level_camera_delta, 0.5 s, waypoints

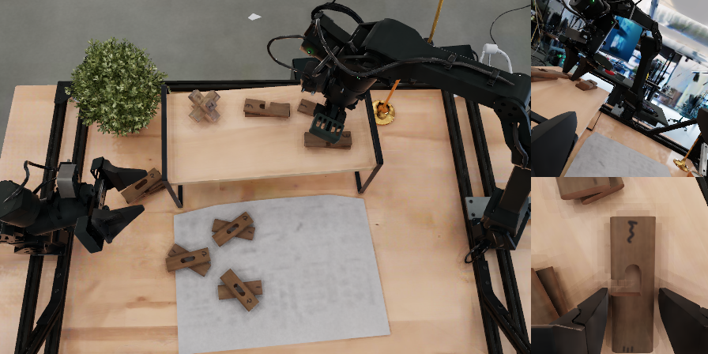R 128 765 419, -21 97 8, 37 0 93, 33. L -204 700 232, 96 -16 22, 13 -46 -88, 80. Camera 926, 1 94 35, 100 -1 0

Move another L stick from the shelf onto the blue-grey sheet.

R500499498500500500467 L500500500
